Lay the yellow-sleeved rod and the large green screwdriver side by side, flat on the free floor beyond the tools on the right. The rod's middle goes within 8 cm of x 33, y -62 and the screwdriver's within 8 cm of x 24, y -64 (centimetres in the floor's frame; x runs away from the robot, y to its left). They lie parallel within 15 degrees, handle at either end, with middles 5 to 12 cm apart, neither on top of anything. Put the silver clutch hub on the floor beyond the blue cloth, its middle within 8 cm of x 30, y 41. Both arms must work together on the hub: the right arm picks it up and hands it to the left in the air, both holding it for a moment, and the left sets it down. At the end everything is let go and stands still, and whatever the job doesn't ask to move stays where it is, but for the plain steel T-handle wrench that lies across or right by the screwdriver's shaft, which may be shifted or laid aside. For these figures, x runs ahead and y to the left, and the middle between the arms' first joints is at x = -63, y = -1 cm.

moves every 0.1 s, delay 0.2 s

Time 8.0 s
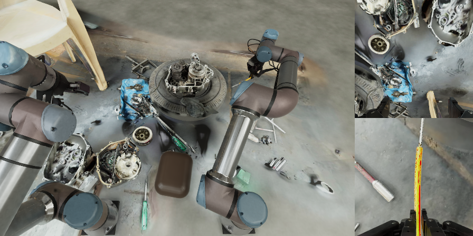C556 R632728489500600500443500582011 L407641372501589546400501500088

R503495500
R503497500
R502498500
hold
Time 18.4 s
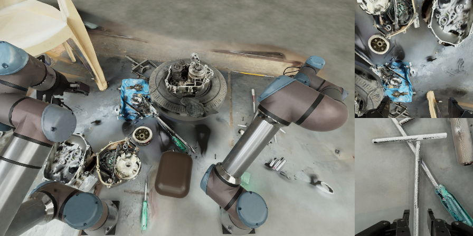C556 R671729434500600500424500565029 L407641372501589546400501500088

R498522497500501501500
R498524497
R498525497
R498527497
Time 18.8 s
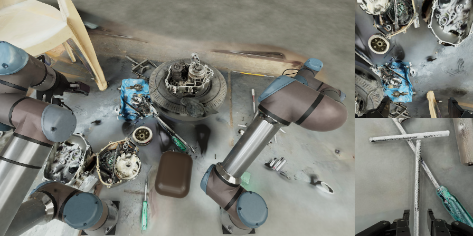C556 R671733434500600500424500565029 L407641372501589546400501500088

R498527497
R498522497
R499520498
R499519499
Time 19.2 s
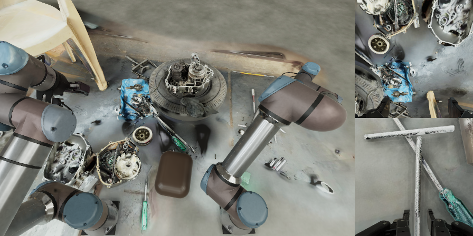C556 R670738433500600501424500565029 L407641372501589546400501500088

R499516499
R499514499
R499512499
R499510499
